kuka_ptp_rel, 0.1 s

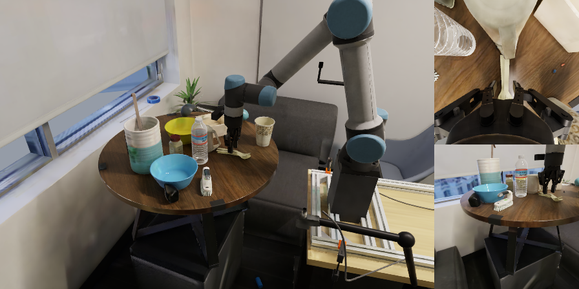R joints -191 -72 121 -140 -90 2, 504 36 42, 0 0 -100, -23 -97 0, 40. Camera 313 1155 733, 19 -84 -51, -97 -22 0

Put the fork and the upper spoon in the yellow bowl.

PTP_REL {A1 -0.03, A2 0.09, A3 0.11, A4 -0.20, A5 0.00, A6 -0.03}
